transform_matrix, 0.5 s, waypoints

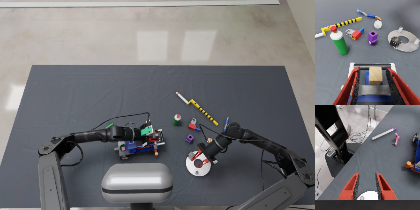R 258 -227 226, -42 61 -67, 85 52 -6, 32. L 417 -54 144, 12 -85 -52, -99 -14 0, 36. Camera 65 -30 1208, 45 -3 -89, -3 -100 2
right matrix: -0.315 0.852 -0.417 0.258 0.596 0.520 0.612 -0.227 0.739 -0.056 -0.672 0.226; gripper: 0.032
left matrix: 0.070 -0.990 0.124 0.417 -0.512 -0.142 -0.847 -0.054 0.856 -0.004 -0.517 0.144; gripper: 0.036

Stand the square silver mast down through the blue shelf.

right matrix: -0.314 0.853 -0.416 0.259 0.596 0.518 0.613 -0.227 0.739 -0.055 -0.672 0.226
left matrix: 0.062 -0.990 0.124 0.411 -0.503 -0.138 -0.853 -0.026 0.862 -0.010 -0.507 0.178; gripper: 0.042
